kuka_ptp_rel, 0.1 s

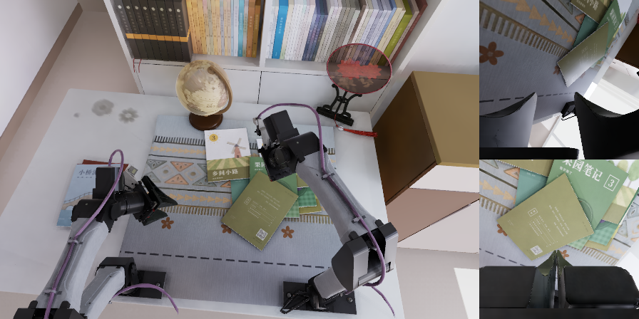R joints 27 92 87 -62 0 0, 302 -122 196, 35 18 -92, 46 -89 0, 0. L joints 4 51 36 -43 32 -44, 199 181 139, 47 -50 -73, 44 -58 69, 52. Camera -100 -35 966, 50 2 -87, 7 -100 2

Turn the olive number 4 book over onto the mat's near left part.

R: PTP_REL {A1 -1.02, A2 1.29, A3 -1.20, A4 2.21, A5 -0.13, A6 0.00}
L: PTP_REL {A1 -5.37, A2 -0.34, A3 -0.95, A4 3.17, A5 -2.51, A6 -4.57}
L: GRIP(52.8)
